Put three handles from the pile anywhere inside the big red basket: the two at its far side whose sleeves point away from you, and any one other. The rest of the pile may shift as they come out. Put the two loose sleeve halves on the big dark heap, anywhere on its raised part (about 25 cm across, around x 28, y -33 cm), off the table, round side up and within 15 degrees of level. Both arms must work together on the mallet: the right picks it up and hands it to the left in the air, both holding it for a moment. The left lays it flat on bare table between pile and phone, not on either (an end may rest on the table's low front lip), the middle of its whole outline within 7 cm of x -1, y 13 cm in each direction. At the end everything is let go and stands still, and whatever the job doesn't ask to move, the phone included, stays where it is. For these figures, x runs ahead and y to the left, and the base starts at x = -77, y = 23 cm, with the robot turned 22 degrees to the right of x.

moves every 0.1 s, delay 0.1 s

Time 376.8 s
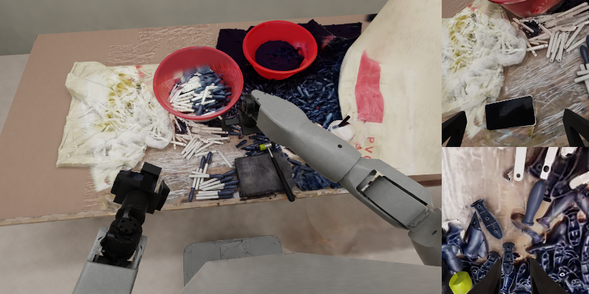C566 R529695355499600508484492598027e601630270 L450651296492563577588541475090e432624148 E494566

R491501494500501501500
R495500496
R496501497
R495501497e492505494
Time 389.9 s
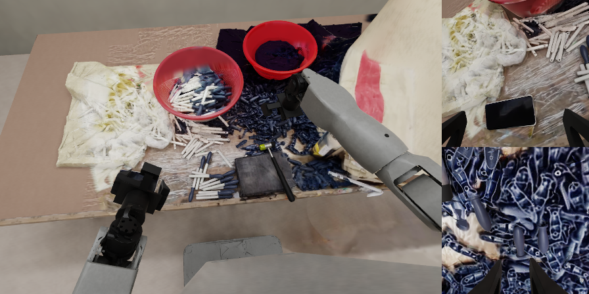C566 R563688365496600505476494597026e617624268 L450651296492563577588541475090e432624148 E494566

R476497481499501502500
R474495480499503502500
R470493476500504503500
R476496481500502503500e501501495
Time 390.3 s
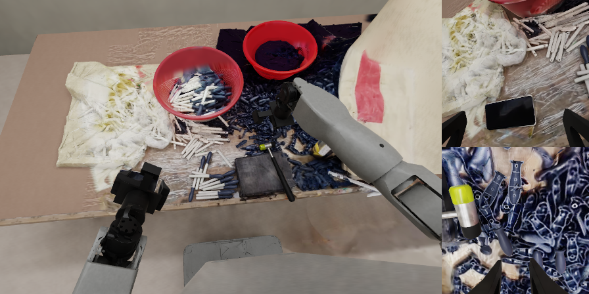C566 R554688357494600503481496598026e616627264 L450651296492563577588541475090e432624148 E494566

R477499479499502502500e502500496
R476497479499504502500
R474492480500504503500
R480494485500502502500
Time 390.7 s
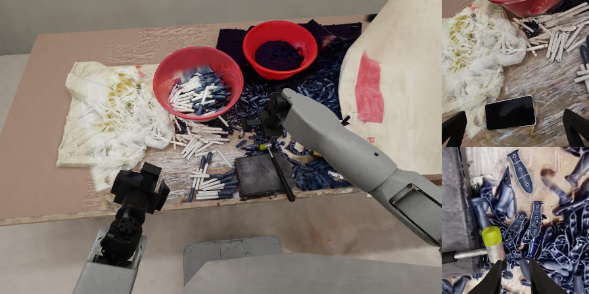C566 R544688348491600502486497599026e616629261 L450651296492563577588541475090e432624148 E494566

R478497482499502502500
R473497477499503503500
R468496473499504503500
R475498479499502502500
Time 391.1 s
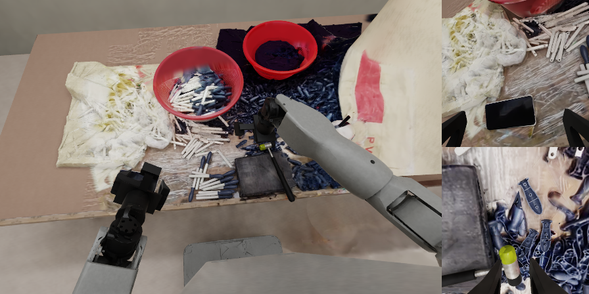C566 R537687341489599503491497600026e614631258 L450651296492563577588541475090e432624148 E494566

R476497480499502502500
R475495480499504503500
R470495475499504503500
R477497481499502502500
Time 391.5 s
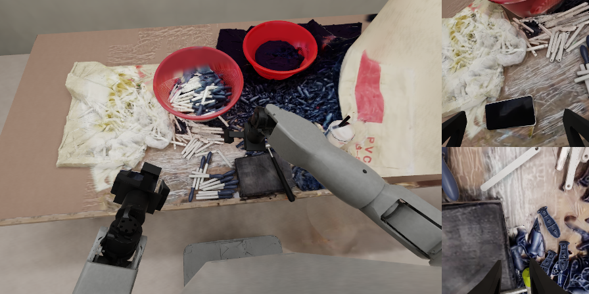C566 R528687333487599502497498600026e610634254 L450651296492563577588541475090e432624148 E494566

R475497480500502503500e482511483
R474495479500503503500e479513479
R468496472499504504500
R472499474497501503500
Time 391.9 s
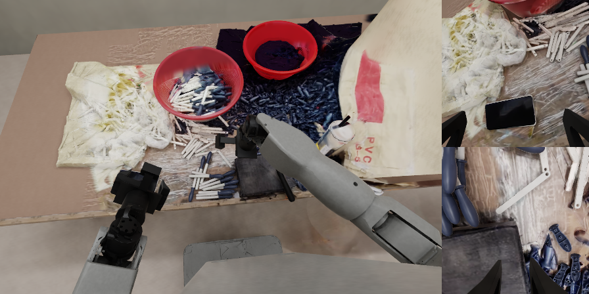C566 R519687326485599503502497600026e605638249 L450651296492563577588541475090e432624148 E494566

R477497481499502502500
R480495485500503502500e478510481
R480495486500503502500e475511476
R479499482498502503500
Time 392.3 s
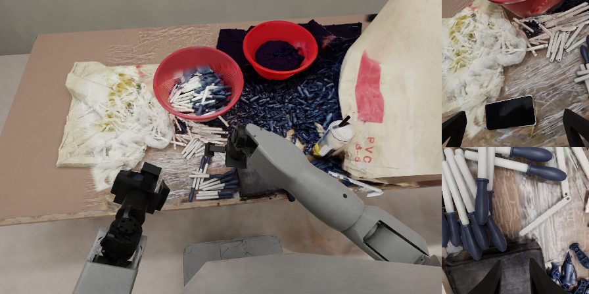C566 R512686319483599504506497600026e599642243 L450651296492563577588541475090e432624148 E494566

R479500480497500503500
R488498490
R492498495500502501500e479506480
R492498496e474507475
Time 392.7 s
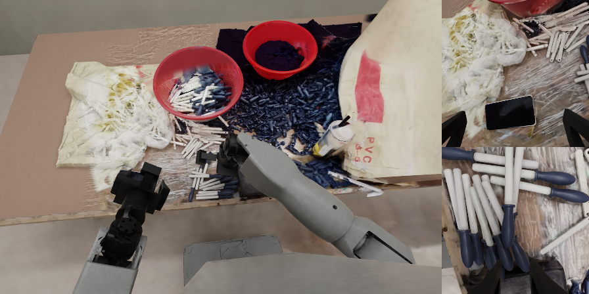C566 R506688313481598501508500600026e592644237 L450651296492563577588541475090e432624148 E494566

R486499489499501503500
R485500485498499503500
R493498494e482503484
R496499498e478503482
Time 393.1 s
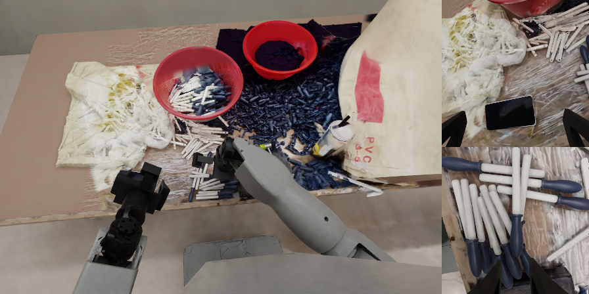C566 R503689311481598502509500600026e585647229 L450651296492563577588541475090e432624148 E494566

R492498496499501501500
R487499489498499502500
R496498498e492500494
R500497503e494499496
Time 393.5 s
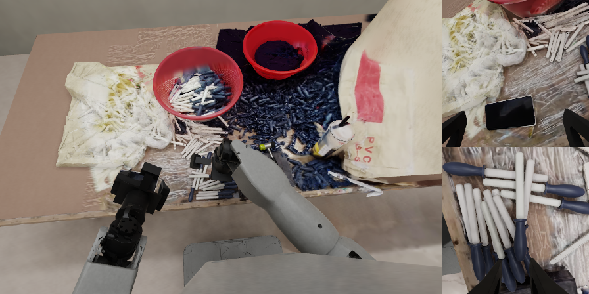C566 R500688309479598501509501600026e580648226 L450651296492563577588541475090e432624148 E494566

R501497502
R499497500
R499497500
R499498501
R500498501
R500498501
R500498500
hold
R500498500
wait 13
R497507501
R495515502
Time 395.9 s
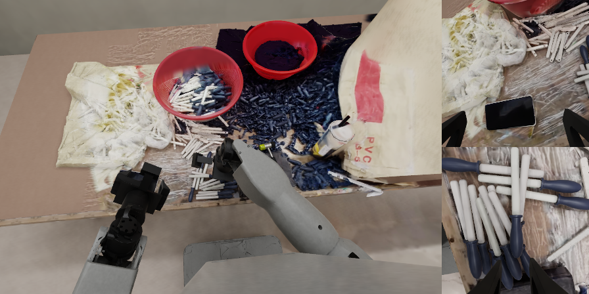C566 R501688310480598502510500600026e579648224 L450651296492563577588541475090e432624148 E494566

R493520501499499500500e477500486
R495520499e475500483
R493517496
R492511495499499501500
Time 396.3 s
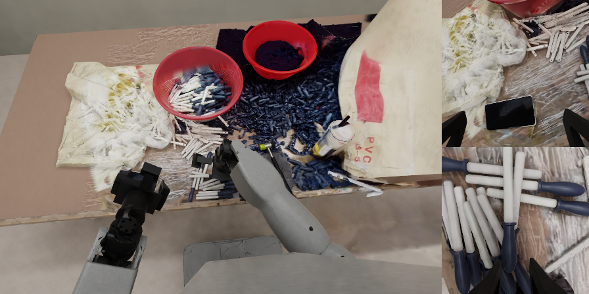C566 R500695311480598502509500600026e573648222 L450651296492563577588541475090e432624148 E494566

R498509498
R500508500e488498491
R501509500e487498490
R499508498
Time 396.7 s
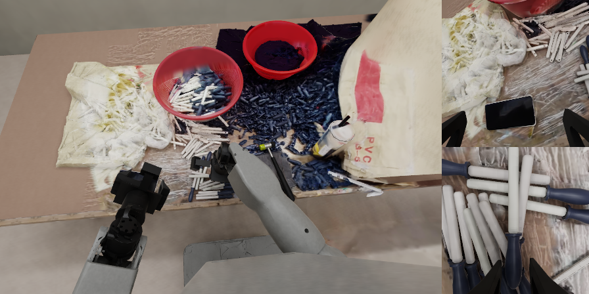C566 R499699311479598502509500600026e570648220 L450651296492563577588541475090e432624148 E494566

R495506496
R499507499
R500507499
R500504498
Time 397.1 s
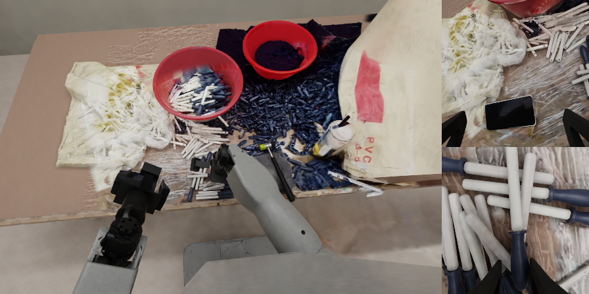C566 R498701310479598501508500600026e568648218 L450651296492563577588541475090e432624148 E494566

hold
hold
hold
R500500500500500500483
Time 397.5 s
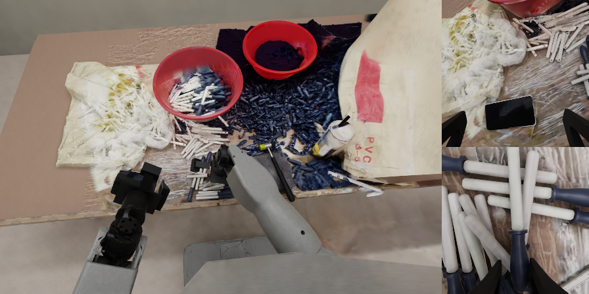C566 R498702310479598501509501600026e567648218 L450651296492563577588541475090e432624148 E494566

R500500500500500500483
R501500500500500500491
R501500500500500500493
R501499500500500500493
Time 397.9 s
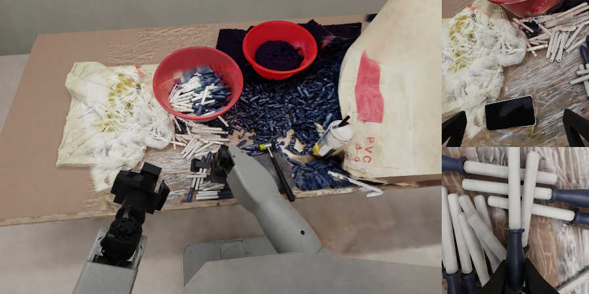C566 R498702310479598501508501600017e567648218 L450651296492563577588541475090e432624148 E494566

R501499500500500500493
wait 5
R500488503502499500490
R499477506504498501490
R499457512508497502490
R499444516511495502490
R500437518512495502490
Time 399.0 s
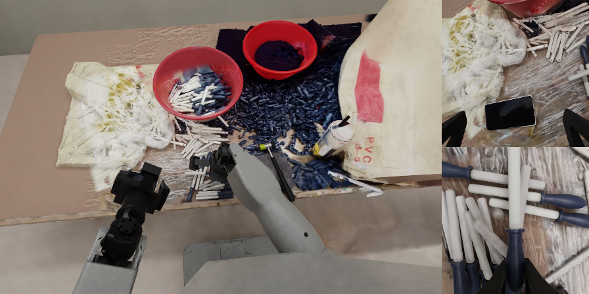C566 R498693312477597506506495600017e569648218 L450651296492563577588541475090e432624148 E494566

R499435520512495502490e504498513
R498437524512495502490e500498517
R496440526513495503490
R496456533509496503490
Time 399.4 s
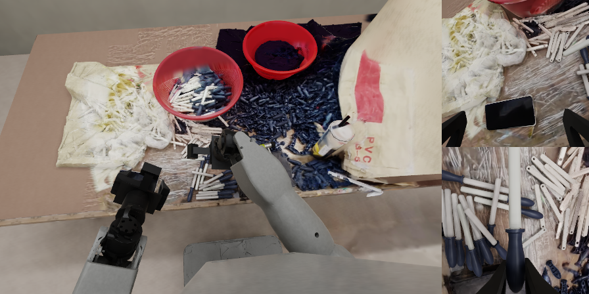C566 R498670319474595519499480598017e571648223 L450651296492563577588541475090e432624148 E494566

R496471537504497502490
R496481539
R496486527501499500490
R493489526500498501490e499492531
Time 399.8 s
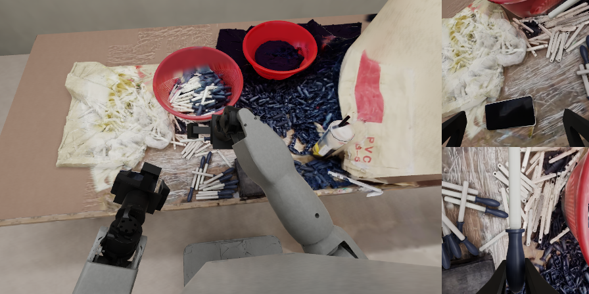C566 R498661333472593524497474596017e570646234 L450651296492563577588541475090e432624148 E494566

R493495530499497501490e501490535
R495497540
R500492534
R497493531500499501490e501489530
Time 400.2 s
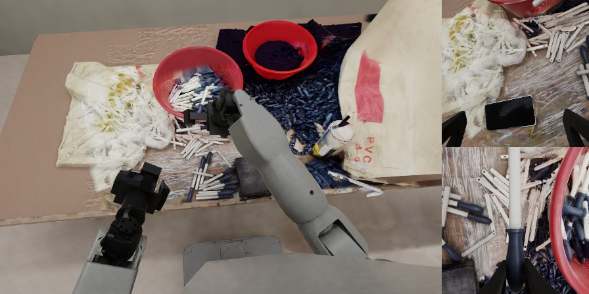C566 R496660343471593522494475597017e568644246 L450651296492563577588541475090e432624148 E494566

R493495532499497502490e501487534
R495496540
R501491534
R497492530500499500490
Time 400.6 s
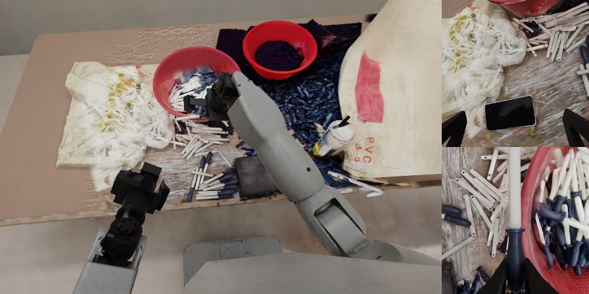C566 R495660355469593520493476597017e567640257 L450651296492563577588541475090e432624148 E494566

R492495531e498483532
R490496537499498501490e496479537
R496490532
R501495533501499500490
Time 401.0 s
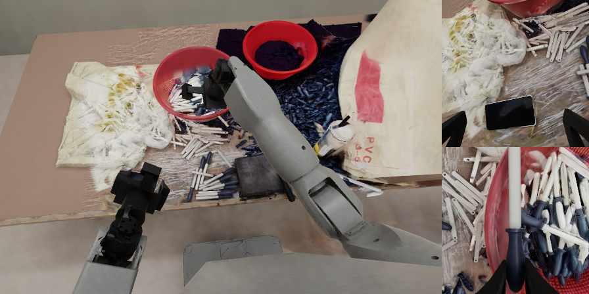C566 R491661366468593517490478597017e565634267 L450651296492563577588541475090e432624148 E494566

R496503533500498501490
R494510534498498501490
R493514521499498501490e495485520
R494514512500498501490e501491512
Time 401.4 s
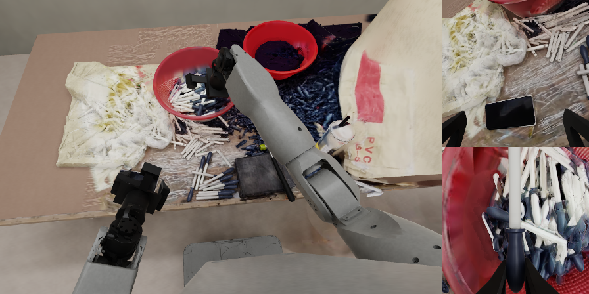C566 R492665378466593516489479597017e562629275 L450651296492563577588541475090e432624148 E494566

R498516504
R504516503
R501512502
R499509501500499500490
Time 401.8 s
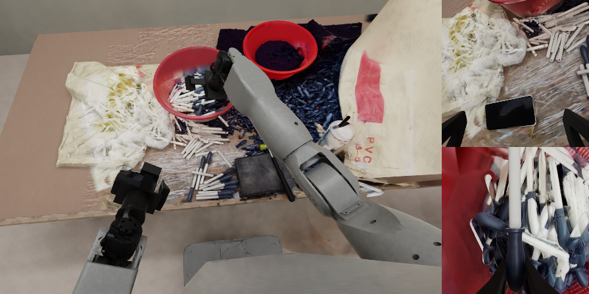C566 R491672380466593516487479597017e562628277 L450651296492563577588541475090e432624148 E494566

R499507501
R500506501
R499504501e505497504
R498504500e505497504
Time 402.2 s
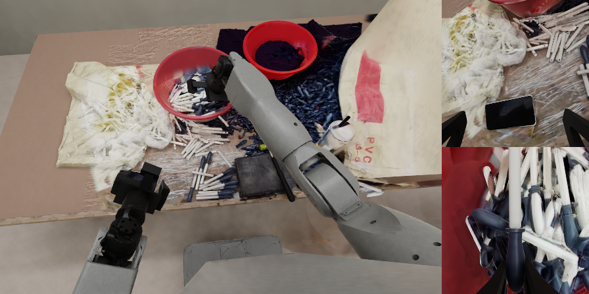C566 R491675380466593515487479597017e562628277 L450651296492563577588541475090e432624148 E494566

R499505500
R503502504
R502499504
R500497503
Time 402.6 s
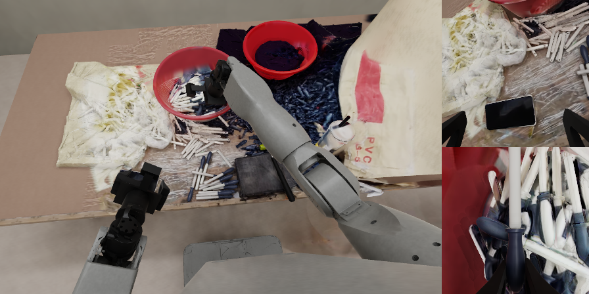C566 R490678379465593514486480597017e562628277 L450651296492563577588541475090e432624148 E494566

R500496503
R499495502
R499495503
R499495502
R500496502
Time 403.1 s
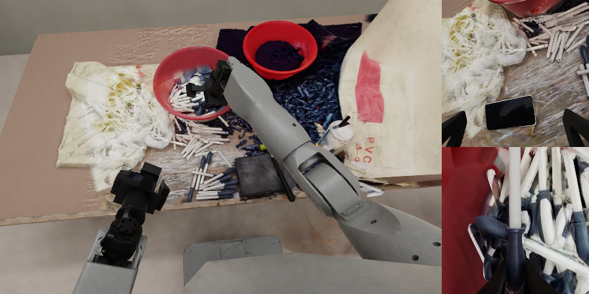C566 R490678379465593515486480597017e562628277 L450651296492563577588541475090e432624148 E494566

R500498500
hold
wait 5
R500499500500500500514
R500499500500500500509
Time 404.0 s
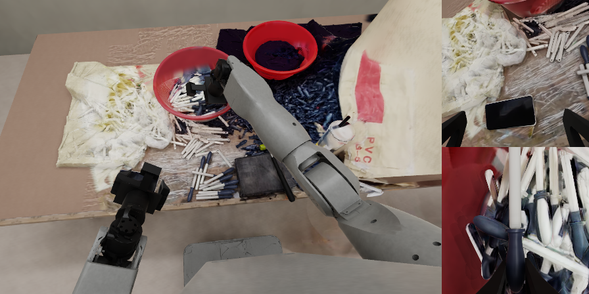C566 R490678380465593515486479597017e562628277 L450651296492563577588541475090e432624148 E494566

R500489499501497499506
R500478497502495498500
R501461491505490495500
R502448488508487493500
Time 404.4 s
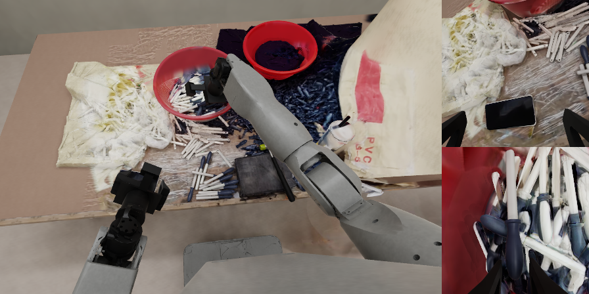C566 R490674378467593514481479596025e564628277 L450651296492563577588541475090e432624148 E494566

R502459479508487494500
R503477472507489495500
R504492465506490494500e529506490
R504504458504490494500e530507487
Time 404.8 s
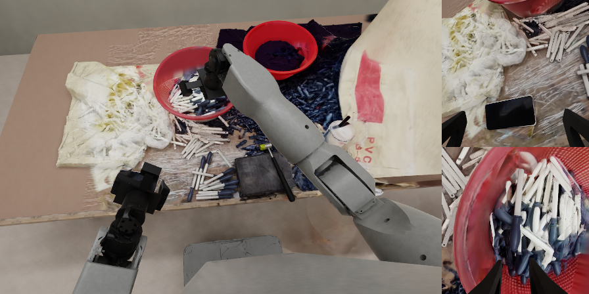C566 R489658370471594520463470588025e573629277 L450651296492563577588541475090e432624148 E494566

R506504461504491494500
R506501464504492495500
R504501475503494497500
R501508475502492496500
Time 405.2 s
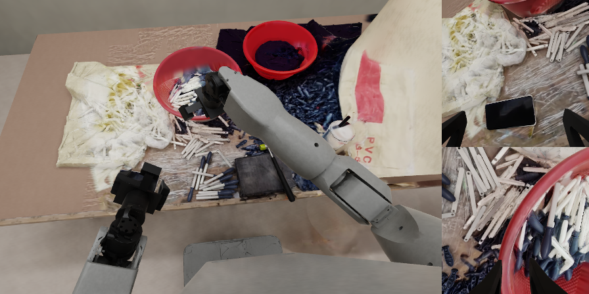C566 R490660355476594522451468581025e582632272 L450651296492563577588541475090e432624148 E494566

R502515472503489494500
R504515473502489494500e519498497
R503518476499487493500e516495503
R505520482498485491500
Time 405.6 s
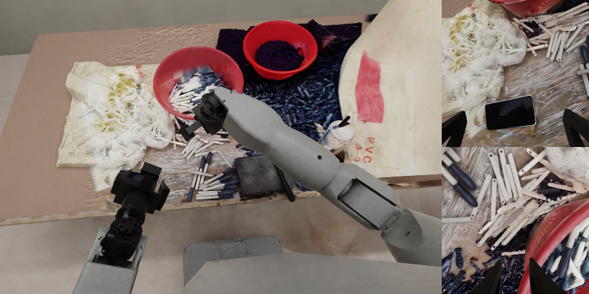C566 R490666344479596521437471572025e587633269 L450651296492563577588541475090e432624148 E494566

R504521489499484490500
R502526488498483490500
R502531486497483490500
R502529489497485491500e499492511
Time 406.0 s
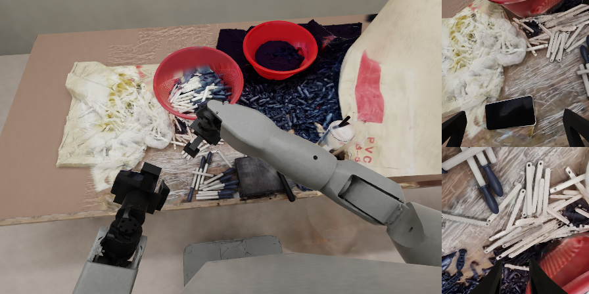C566 R491676338488598515418481555025e589631272 L450651296492563577588541475090e432624148 E494566

R501517494498490494500e500491511
R502511499499492495500
R502511501500492495500
R500514496500492495500
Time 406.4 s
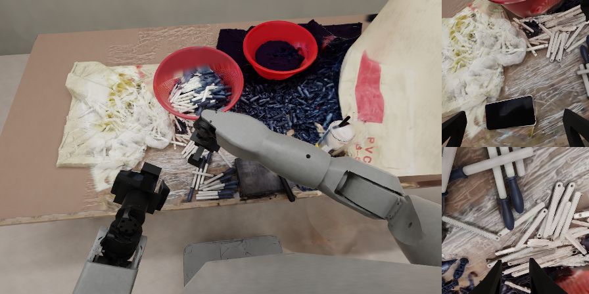C566 R492685334496599510409492540025e588629274 L450651296492563577588541475090e432624148 E494566

R500509496499495497500
R498506496499496498500
R498506497500496498500e499494507
R499507497500495498500e500493509
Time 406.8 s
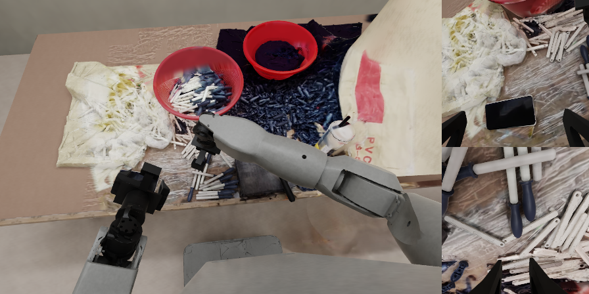C566 R492690332500600509406497534025e588629275 L450651296492563577588541475090e432624148 E494566

R500505499499496498500
R501501503500498498500
R500502501500497498500
R500504498500496498500
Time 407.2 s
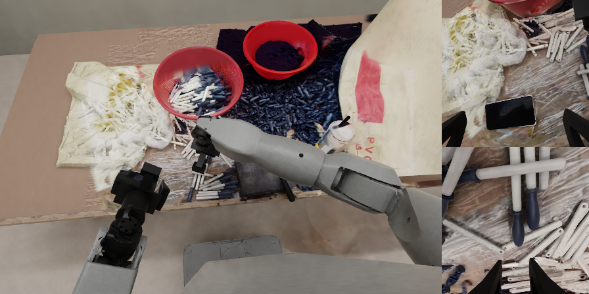C566 R492692331501600508405498530025e588628277 L450651296492563577588541475090e432624148 E494566

R500504497500497498500
hold
R498498501e500495505
R498498501e500495505
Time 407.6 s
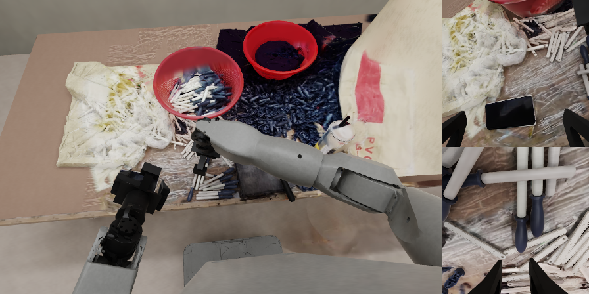C566 R493694330503600508404501527025e587628277 L450651296492563577588541475090e432624148 E494566

R499497502
R500497502
R500498502
hold
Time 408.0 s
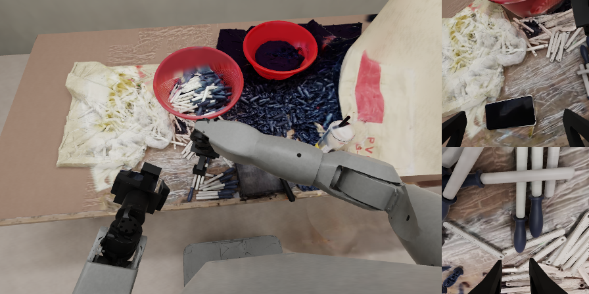C566 R492694330503600508404501526025e587627278 L450651296492563577588541475090e432624148 E494566

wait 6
R500507503
R499514506
R500519506499500500500
R498517504
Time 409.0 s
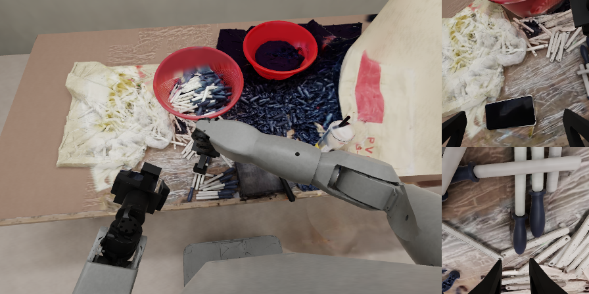C566 R493698332503600508404500528025e586627278 L450651296492563577588541475090e432624148 E494566

R499514503
R499510501
R499508499
R499507499
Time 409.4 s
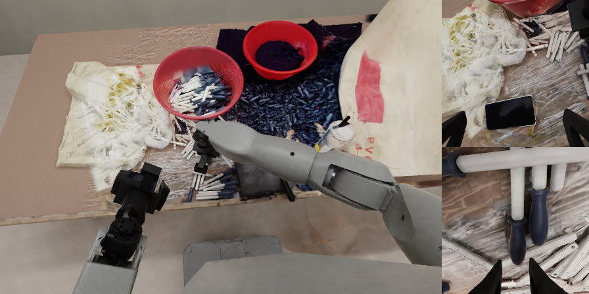C566 R492703334502600508404500528025e584627278 L450651296492563577588541475090e432624148 E494566

R499508498
R499506498
R499506497
R499507497
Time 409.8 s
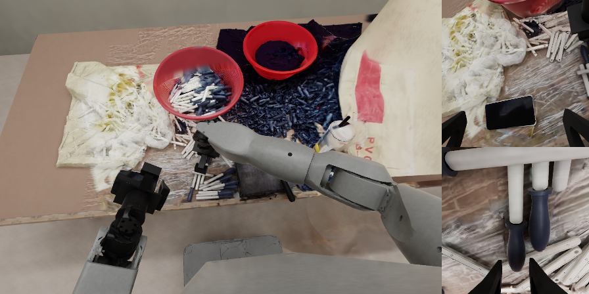C566 R492705335502600508404500528025e583627278 L450651296492563577588541475090e432624148 E494566

R500507497
R500504496
R500502497
R499500497
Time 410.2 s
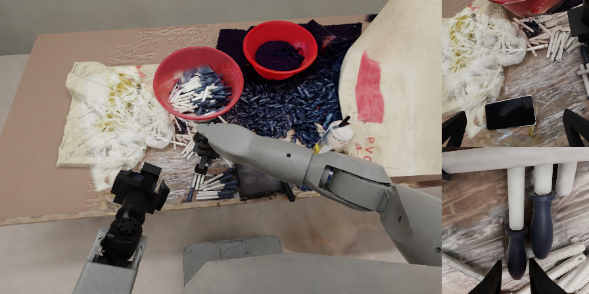C566 R492707335502600508404500528025e583628278 L450651296492563577588541475090e432624148 E494566

R499500497
R499500498
R499500498
R499500498
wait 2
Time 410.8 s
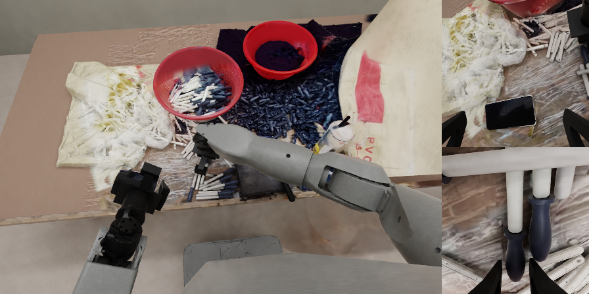C566 R492707334502600508404500527025e582628278 L450651296492563577588541475090e432624148 E494566

hold
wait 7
R501499500500500500484
R500498500500500500484
R500499500500500500492
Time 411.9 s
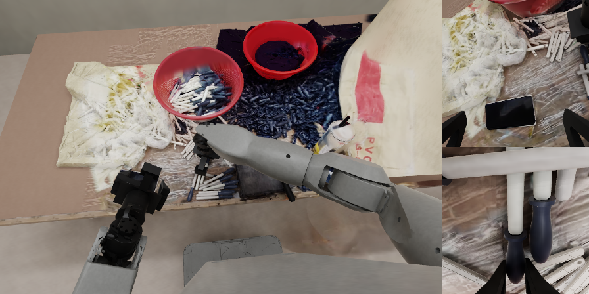C566 R492707334502600508404500527017e582628277 L450651296492563577588541475090e432624148 E494566

R500499500500500500493
R501499500500500500493
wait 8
R501491504503500499490
R502484508506500499490
R504481519509500498490
R508482529510500497490
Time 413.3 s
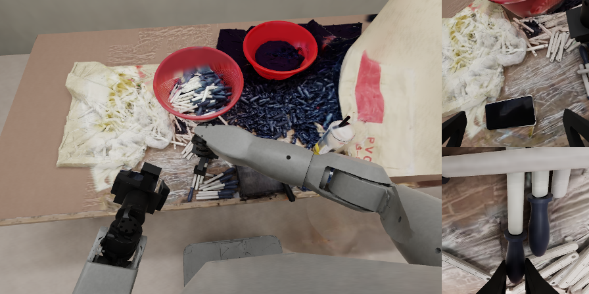C566 R491705335503599512403499526017e583628278 L450651296492563577588541475090e432624148 E494566

R510471532510504498490
R508461528508508499490
R505447516505512501490
R501438507503514503490
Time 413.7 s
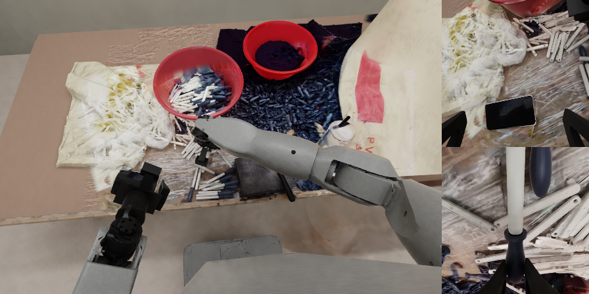C566 R495695344508597523406500533017e585625281 L450651296492563577588541475090e432624148 E494566

R497434502503515505490
R498435502503516505490
R496441513502517505490
R495447526502518504490e492478524
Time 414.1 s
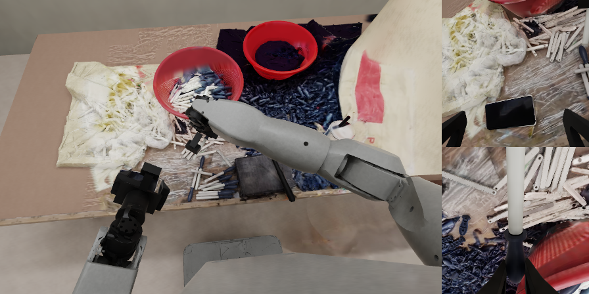C566 R495671345508597525416493553017e587622284 L450651296492563577588541475090e432624148 E494566

R493466536502515503490e486476526
R490479541503511503490
R489490539502509503490
R492497523500506501490
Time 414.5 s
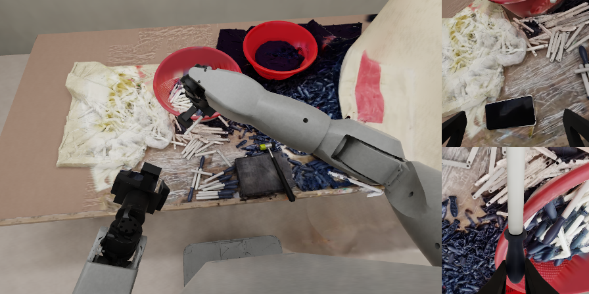C566 R493659360508596526428488568017e583615292 L450651296492563577588541475090e432624148 E494566

R491497524500506501490e485484514
R490496531501508502490e482481516
R491491542502509502490
R492489532502507502490
